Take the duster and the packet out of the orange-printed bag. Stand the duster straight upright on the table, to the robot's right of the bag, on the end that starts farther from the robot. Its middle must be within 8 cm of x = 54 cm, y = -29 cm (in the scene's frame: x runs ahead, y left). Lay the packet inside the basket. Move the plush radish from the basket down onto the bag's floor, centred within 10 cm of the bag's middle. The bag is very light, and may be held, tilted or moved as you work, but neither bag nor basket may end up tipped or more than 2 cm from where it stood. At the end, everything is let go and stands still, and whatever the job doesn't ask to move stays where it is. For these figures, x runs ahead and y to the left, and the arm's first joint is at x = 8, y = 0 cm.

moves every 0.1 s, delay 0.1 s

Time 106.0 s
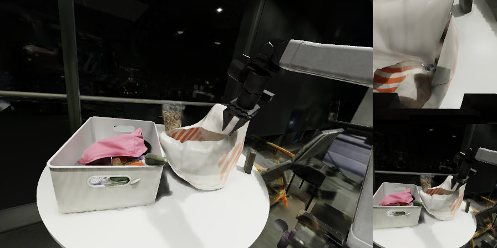C517 R541539369500590543579526445025

R456497541520474483500
R464500536517478484500
R468502531515481485500
R474500524512486489500
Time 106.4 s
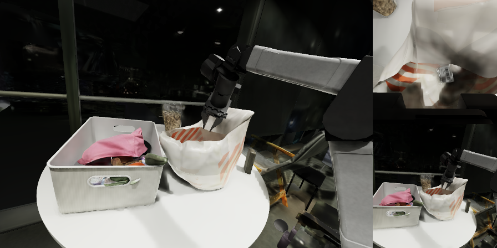C517 R527543379502584555595516472023

R478498520510489492500
R485493515508493496500
R491490511507496499500
R495489507506498501500
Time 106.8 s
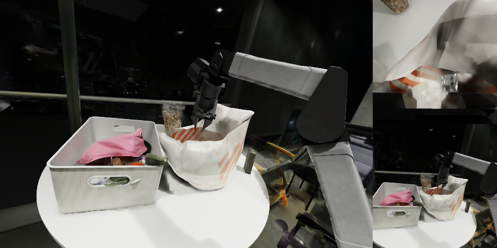C517 R521546383504581559598507484023

R496489505505499502500
R495489505505500503500
R494489505505500504500
R495490504504500503500
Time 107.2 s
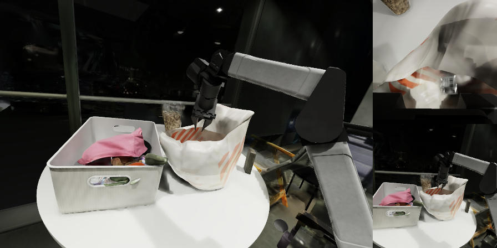C517 R521546384504580560599506485023

R496491502503500503500
R498492501502500502500
R499493500
R500494500
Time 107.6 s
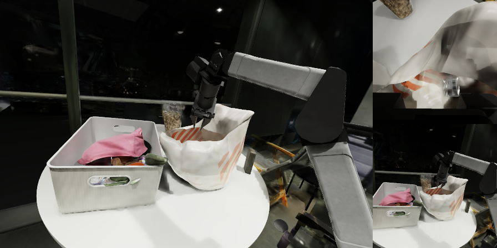C517 R520545385503579562599508485023

R500495499
R501497499
R501497499
R501498498
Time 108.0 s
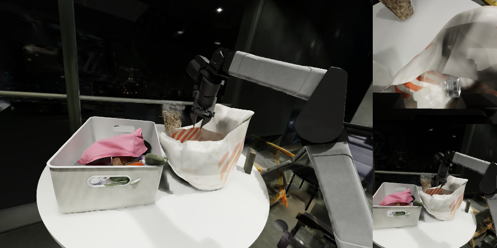C517 R519544385502578563599509485023

R501499498
R501499498
R501499498
R501499499
R502499499
R502499499
R502499499
R502499499
R504508504501501498500
R506516510502501496500
R510527515502502493500
R511535519501503491500
R511537520502503490500
R512540523502504490500
